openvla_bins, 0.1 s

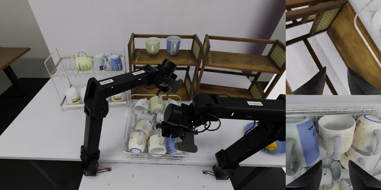R 107 169 643, -31 51 80, -95 -22 -23, 38. L 147 -68 843, 42 4 91, -52 83 21, 34. Camera 704, 0 -76 -65

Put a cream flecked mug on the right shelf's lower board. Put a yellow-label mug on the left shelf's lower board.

128 128 128 128 128 128 111 127 139 129 125 131 158 101
